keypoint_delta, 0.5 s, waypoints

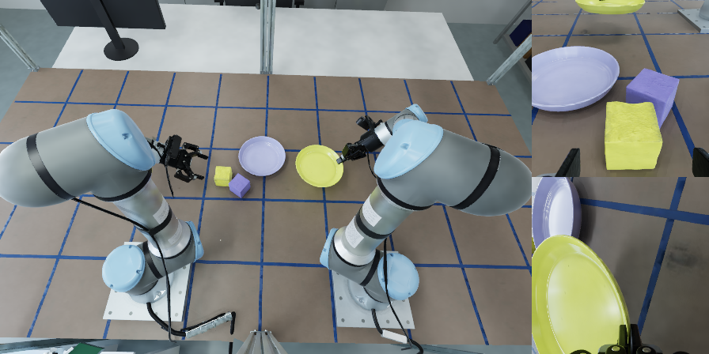R 308 895 547, -65 74 -16, 72 67 17, 6. L -214 908 515, 85 53 -6, -7 0 -100, 88. Camera 996, 2 88 47, 100 -2 0

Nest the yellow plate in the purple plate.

R321496579527526504523515504 L500500500
